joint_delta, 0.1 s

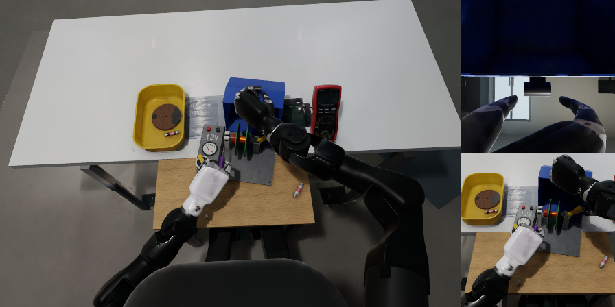R joints -72 -34 65 11 -96 -6 13, 621 -55 203, 92 -17 -35, 18 98 -1, 48, tips -5 80 170, -6 148 178, -16 96 119, -34 97 119, -51 98 109. L joints -24 22 -38 -8 106 9 7, 464 42 85, 88 -18 -44, 23 -65 72, 14, tips -13 98 168, -14 140 175, 1 103 122, 22 107 121, 38 109 117. Camera 154 -11 853, 40 3 -91, -2 -100 -5

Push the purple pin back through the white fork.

R499500502500502502500506t500501500i500499500 L494492510536474502545486t500500500
